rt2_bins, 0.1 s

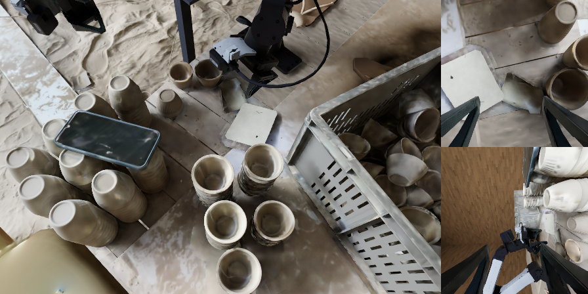R 383 47 207, -5 100 0, -3 0 -100, 68. L 199 285 73, 43 -5 -90, -8 -100 1, 82. Camera 513 572 574, -30 -33 -89, -75 67 0

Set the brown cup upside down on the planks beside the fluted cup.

0 128 128 128 128 128 128 78 128 120 130 128 127 113 42
